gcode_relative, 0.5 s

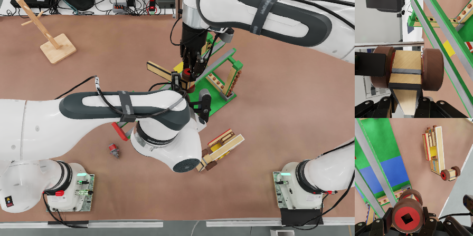R 309 -22 412, -37 8 -93, -87 -37 32, 52. L 310 28 382, 91 10 -40, -40 -1 -92, 32. Camera -87 15 1036, 35 1 -94, -1 -100 -1

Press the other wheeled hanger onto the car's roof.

T1 G91 G1 X5.7 Y-0.7 Z14.3 A-0.4 B0.2 C-0.2 S12.4
T2 G91 G1 X-6.0 Y1.0 Z-14.8 A3.6 B-1.0 C-1.7 S0.5
